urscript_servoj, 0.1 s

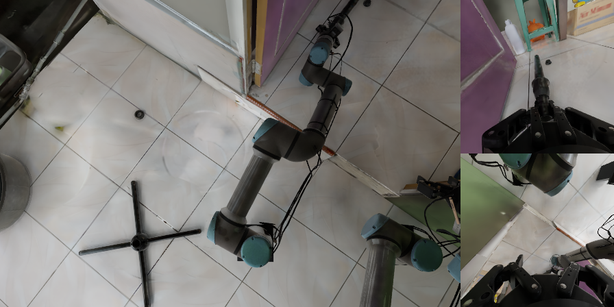R joints 59 -146 115 -85 -75 -27, 262 -229 590, 48 0 -88, 1 100 1, 87. L joints 62 -13 34 -163 -89 -160, 997 -59 220, 71 -35 -61, -61 -74 -27, 27. Camera 196 344 1480, 16 6 -99, 1 -100 -6
servoj([1.0283, -2.5480, 2.0111, -1.4753, -1.3167, -0.4693]) # right
rq_move(1) # right
servoj([1.0908, -0.2352, 0.5932, -2.8409, -1.5558, -2.7944]) # left
rq_move(177) # left

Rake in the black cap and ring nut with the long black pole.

servoj([1.0790, -0.2523, 0.6327, -2.8562, -1.5971, -2.7217]) # left
rq_move(254) # left
